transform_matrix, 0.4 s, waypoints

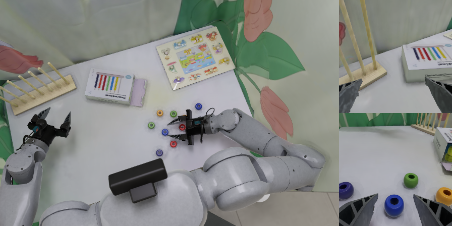R 243 -123 48, 25 88 -39, 96 -27 1, 42. L 415 257 147, 77 -45 -46, -50 -87 0, 78. Camera 25 -47 1195, 24 -8 -97, -31 -95 0
right matrix: 0.096 0.963 0.253 0.243 0.381 -0.271 0.884 -0.123 0.920 0.012 -0.393 0.048; gripper: 0.042
left matrix: 0.402 -0.501 0.766 0.415 -0.230 -0.865 -0.445 0.257 0.886 0.003 -0.463 0.147; gripper: 0.078

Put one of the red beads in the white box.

right matrix: 0.111 0.962 0.249 0.185 0.391 -0.272 0.879 -0.136 0.914 0.000 -0.406 0.044
